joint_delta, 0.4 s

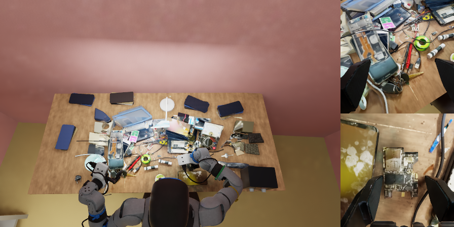R joints -45 -43 52 -11 -8 37 70, 233 -85 13, -7 30 -95, 97 24 0, 56. L joints 22 43 70 -49 -13 75 -83, 166 270 169, 73 -34 -60, -39 -92 4, 82. Camera 11 16 1092, 43 1 -90, 4 -100 1

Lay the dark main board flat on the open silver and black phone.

R500500500498500503499444
